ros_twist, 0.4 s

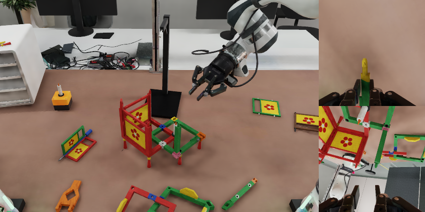R 286 -133 294, -57 68 -46, -64 -72 -27, 28. L 254 689 143, -11 -16 -98, 85 -52 -1, 15. Camera -502 0 817, 81 -1 -59, 0 -100 1

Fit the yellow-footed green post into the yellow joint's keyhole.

right_twist: {linear: {x: -0.025, y: 0.005, z: 0.216}, angular: {x: 0.00, y: -0.59, z: 0.06}}
right_gripper: {position: 0.034}
left_twist: {linear: {x: 0.001, y: -0.183, z: 0.118}, angular: {x: -0.19, y: 0.06, z: 0.12}}
left_gripper: {position: 0.000}
